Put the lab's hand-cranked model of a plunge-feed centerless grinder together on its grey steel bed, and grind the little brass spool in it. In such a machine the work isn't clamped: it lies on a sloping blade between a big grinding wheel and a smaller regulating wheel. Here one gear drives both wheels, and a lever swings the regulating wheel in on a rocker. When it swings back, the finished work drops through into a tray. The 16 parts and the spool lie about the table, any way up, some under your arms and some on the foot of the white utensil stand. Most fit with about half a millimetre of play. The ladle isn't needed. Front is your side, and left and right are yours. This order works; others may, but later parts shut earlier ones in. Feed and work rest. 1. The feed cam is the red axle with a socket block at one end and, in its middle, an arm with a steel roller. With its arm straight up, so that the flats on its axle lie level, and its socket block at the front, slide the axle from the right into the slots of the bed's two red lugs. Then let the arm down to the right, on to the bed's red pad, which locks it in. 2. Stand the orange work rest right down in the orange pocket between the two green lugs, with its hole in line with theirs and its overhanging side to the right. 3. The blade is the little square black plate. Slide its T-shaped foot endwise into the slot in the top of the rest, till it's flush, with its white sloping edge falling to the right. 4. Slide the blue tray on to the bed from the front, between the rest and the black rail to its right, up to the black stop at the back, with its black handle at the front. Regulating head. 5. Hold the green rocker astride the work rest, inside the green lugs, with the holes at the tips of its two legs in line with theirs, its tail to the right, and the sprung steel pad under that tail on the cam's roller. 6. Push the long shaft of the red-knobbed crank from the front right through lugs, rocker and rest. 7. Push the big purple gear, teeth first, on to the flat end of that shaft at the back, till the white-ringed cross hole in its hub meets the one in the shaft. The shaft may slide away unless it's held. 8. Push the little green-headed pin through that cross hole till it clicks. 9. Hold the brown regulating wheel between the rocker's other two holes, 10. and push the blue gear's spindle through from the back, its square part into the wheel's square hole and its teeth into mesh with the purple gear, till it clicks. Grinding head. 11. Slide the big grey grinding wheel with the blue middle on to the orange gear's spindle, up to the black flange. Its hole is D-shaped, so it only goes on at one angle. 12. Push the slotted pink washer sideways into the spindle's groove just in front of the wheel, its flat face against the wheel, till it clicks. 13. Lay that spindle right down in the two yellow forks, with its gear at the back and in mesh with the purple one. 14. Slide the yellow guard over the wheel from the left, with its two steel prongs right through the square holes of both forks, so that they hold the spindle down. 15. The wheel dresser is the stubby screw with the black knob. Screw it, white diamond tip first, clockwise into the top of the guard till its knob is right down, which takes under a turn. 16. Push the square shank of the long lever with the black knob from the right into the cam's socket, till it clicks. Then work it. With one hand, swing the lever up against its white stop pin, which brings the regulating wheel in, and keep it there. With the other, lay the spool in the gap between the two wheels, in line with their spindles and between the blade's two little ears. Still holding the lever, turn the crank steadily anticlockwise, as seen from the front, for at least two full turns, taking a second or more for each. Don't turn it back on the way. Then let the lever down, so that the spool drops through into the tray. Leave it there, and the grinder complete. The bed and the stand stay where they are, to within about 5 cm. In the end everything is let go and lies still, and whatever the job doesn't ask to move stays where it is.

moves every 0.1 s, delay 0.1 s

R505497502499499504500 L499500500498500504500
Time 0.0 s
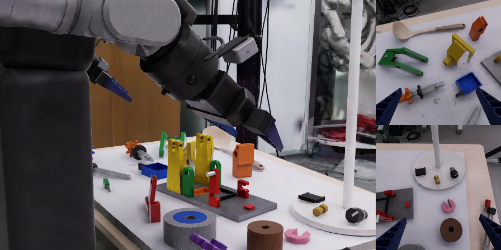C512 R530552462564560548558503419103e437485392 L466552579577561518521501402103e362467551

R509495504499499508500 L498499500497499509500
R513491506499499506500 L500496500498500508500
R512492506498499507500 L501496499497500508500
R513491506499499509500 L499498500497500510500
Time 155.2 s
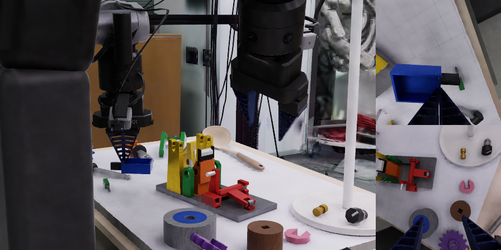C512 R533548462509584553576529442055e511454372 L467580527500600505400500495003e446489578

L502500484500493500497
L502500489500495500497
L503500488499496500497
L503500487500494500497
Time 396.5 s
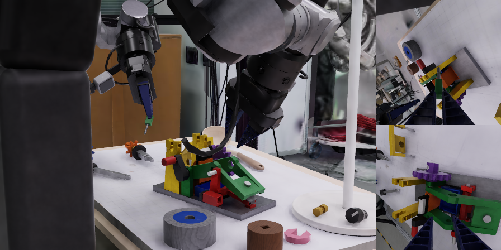C512 R523564512471580552568556453029e518499420 L480559543516569430509570571009e407499570

L504497502502505495491
L504497502502505496491
L504497502502505496491
L504498502502505496491
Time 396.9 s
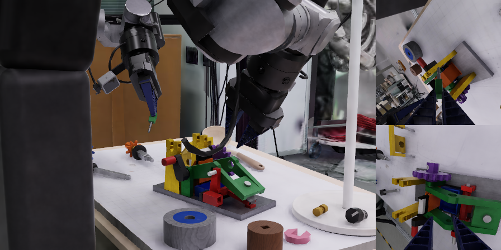C512 R523564512471580552568556453029e518499420 L482558544516570430519567572009e408498571

L503498502502504497491e503495507
L503498502501504497491e504494508
L504498501501505496491
L504498502502505496491
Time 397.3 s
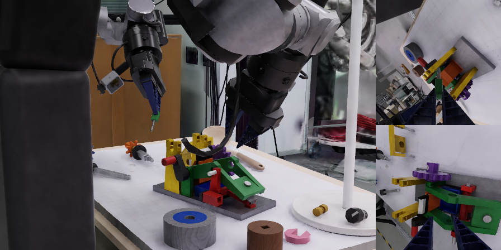C512 R523564512471580552568556453029e518499420 L484557544515571431527564572009e410497573

L504498502502505496491
L504498502502505496491
L504498502501504497491
L503499501501503498491
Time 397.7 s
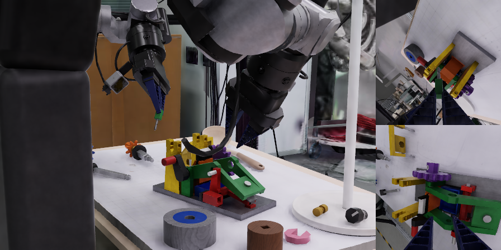C512 R523564512471580552568556453029e518499420 L485557545515571432536561571009e412497574

hold
hold
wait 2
L505498501502507494491
L511496502504513489491
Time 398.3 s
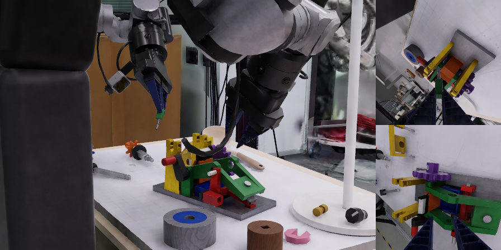C512 R523564512471580552568556453029e518499420 L486556545514572432541558570009e413497574

L514495503504514489491
L514496502504514489491
L514497502504514488491
L514497501503515488491
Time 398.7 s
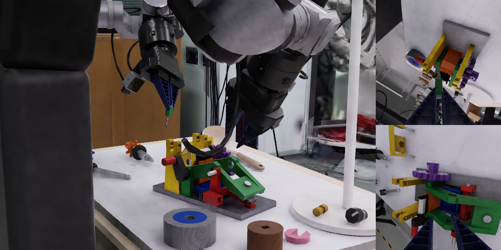C512 R523564512471580552568556453029e518499420 L491555546513574434564545563009e419496576

L515497502503515489491e519493507
L515498502504514489491e519492508
L508499503503508494491
L508500502502508494491
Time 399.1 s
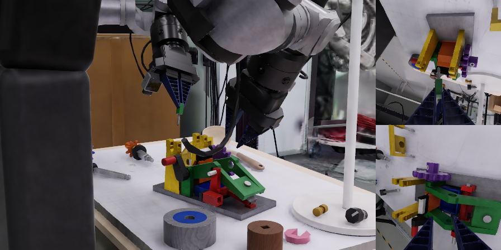C512 R523564512471580552568556453029e518499420 L497554547511576435582530549009e427494578

L512500502503513491491
L515500501503515489491
L515500501503515489491
L508500501502508494491
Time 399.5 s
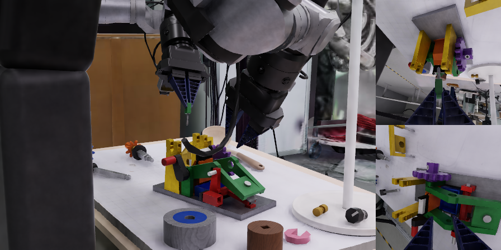C512 R523564512471580552568556453029e518499420 L502554547510577437593516534009e432493579

L509500500502509494491
L512501501502513491491e517492503
L516500500502515490491e521490503
L514502503504515490491
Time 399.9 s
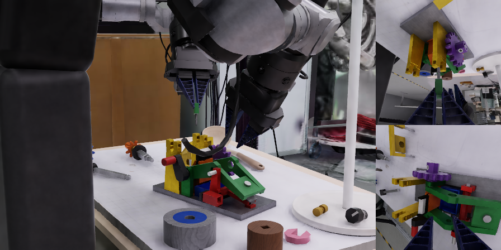C512 R523564512471580552568556453029e518499420 L507554548508578438599502514009e439491579

L509500501502508494491
L509501500501508494491
L512502500502513491491
L509501500502509495491
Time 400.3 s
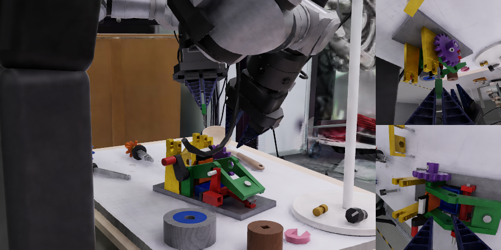C512 R523564512471580552568556453029e518499420 L511555548507580440599489497009e445489578

L509501500501509495491
L511503499502514491491
L509502499501509494491
L507504498501509495491
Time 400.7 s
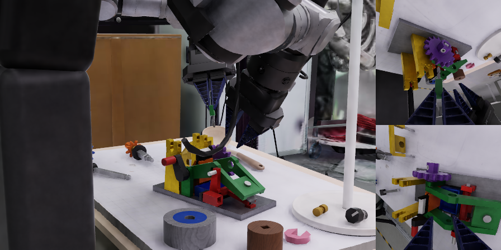C512 R523564512471580552568556453029e518499420 L515555548505580441597481483009e451488577

L509506497502513492491
L507508493502515490491
L502511493502515490491
L499508495501509495491
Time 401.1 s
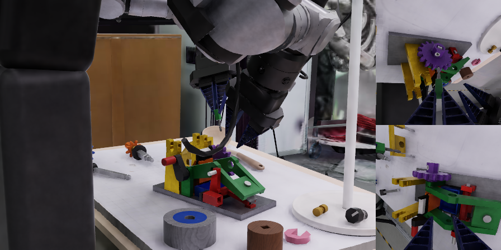C512 R523564512471580552568556453029e518499420 L517558546504581442588470464009e455487574

L499506496501508496491e502498501
L498507496502511494491e501498501
L497508497502510494491
L498507496501509494491
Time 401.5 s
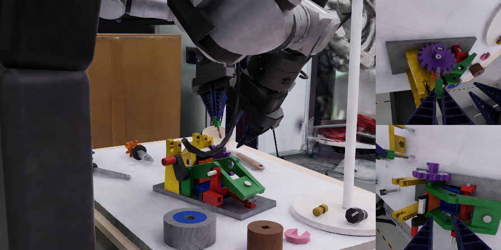C512 R523564512471580552568556453029e518499420 L517561544502582443579464450009e456487574

L498507495501509495491
L498507495501508495491
L499506496501507496491
L499506496500504498491
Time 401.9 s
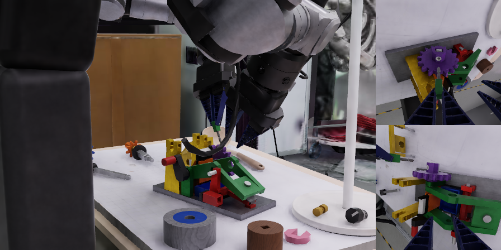C512 R523564512471580552568556453029e518499420 L516563543501583445569459440009e456488573

L500505496
L501505498
L500505498
L500505497500501500491
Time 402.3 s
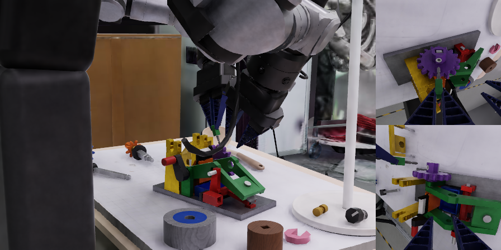C512 R523564512471580552568556453029e518499420 L516565541501583445567458439009e457489572

L500504497
L501504497
L501504498
L501504497500500499491
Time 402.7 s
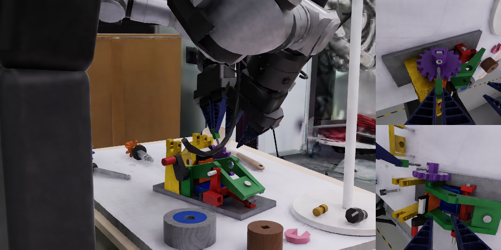C512 R523564512471580552568556453029e518499420 L516567540500583445566458438009e457489571

L500504498
L499505497500501499491
L499505497
L500504497
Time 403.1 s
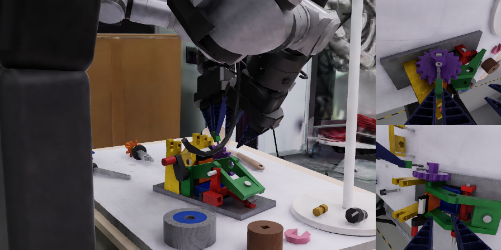C512 R523564512471580552568556453029e518499420 L516568540501583445565457437009e457490570

L499503499
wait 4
L500501499
L501502499
L501503498
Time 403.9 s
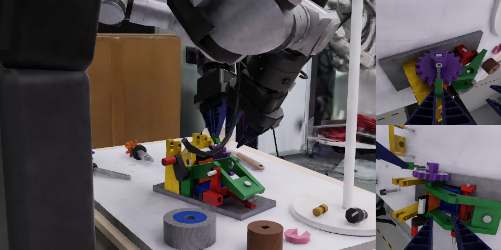C512 R523564512471580552568556453029e518499420 L516569539501583445565457437009e457490570

L501503498
L502502498500501499491
L502502499
L502502499
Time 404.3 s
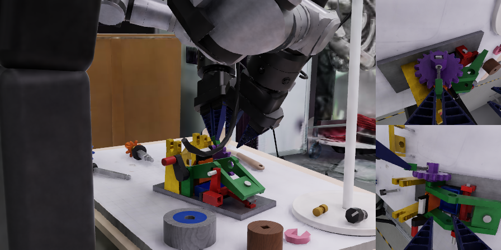C512 R523564512471580552568556453029e518499420 L516571538501583445564457437009e458490569

L502503499
L502504498
L501503498
L501502499
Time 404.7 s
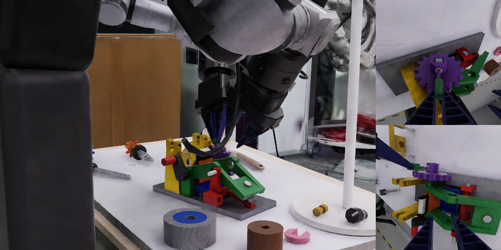C512 R523564512471580552568556453029e518499420 L517572538501583445564457437009e459491568

L502502499
L502502499
hold
hold
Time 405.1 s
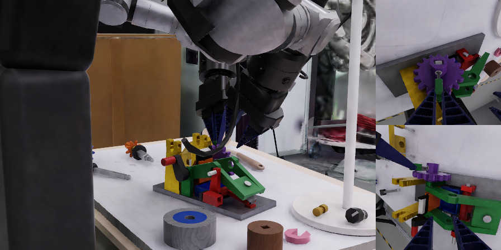C512 R523564512471580552568556453029e518499420 L517573538501583445564457437009e460491567

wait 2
L500501500
L500501499
L500502499499499499491
L500503498
L500503498
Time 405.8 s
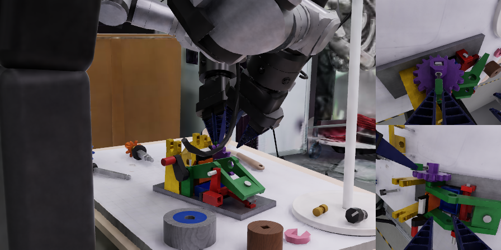C512 R523564512471580552568556453029e518499420 L517573537502583445564456437009e460491567

L501504498
L501503498
L501503499
L501503499
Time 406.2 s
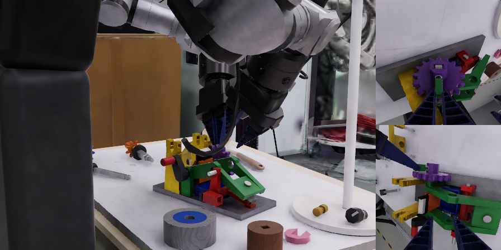C512 R523564512471580552568556453029e518499420 L518575537503583444564456437009e460491566

L501504498
L501503499
L501503499
L502504499
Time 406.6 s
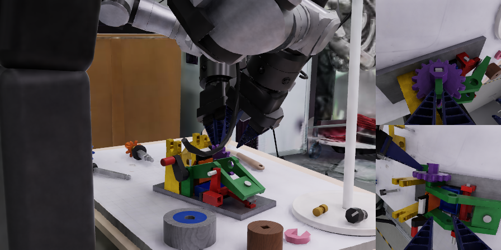C512 R523564512471580552568556453029e518499420 L518576536503583444564456437009e461491565

L502504498
L501504499
L501503499
L501503499
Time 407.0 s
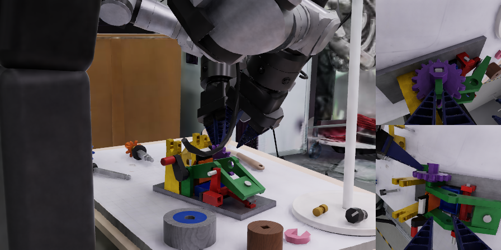C512 R523564512471580552568556453029e518500419 L518576536502583444564456437010e462491564

L501503499
L501503499
L501503499
L501503499
L501503499
L501503499
L501503499
L501503499
L501503499
L501503499
R499501494500502498540 L501502499500499499517
R499503488499504495540 L500502499500500499517
R498504484498505495534 L498500499500500500513
R497503487498504496514 L498498500
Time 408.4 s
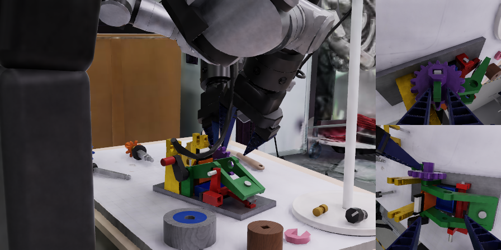C512 R523565508477582552569551449071e516500415 L519576536503583444564455437025e462491565

R498503486498504495505 L498495505500501500500
R498504486499505495500 L498491509500502499500
R497504485499505495500 L500488510501501498500
R497504484498504495500 L501487509501501498500
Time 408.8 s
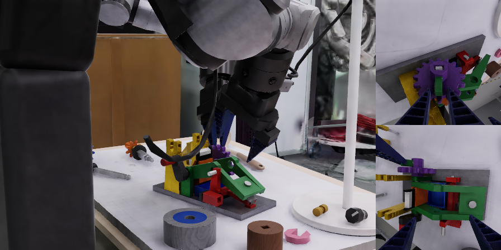C512 R523566503487585552568545443076e512500409 L518573538503583445562455436025e460491567

R497503485498504495500 L499488508500501498500
R497502491499503498500 L499492506
R497502491499502498500 L498494507501502497500
R499503488499504496500 L497493510502504495500
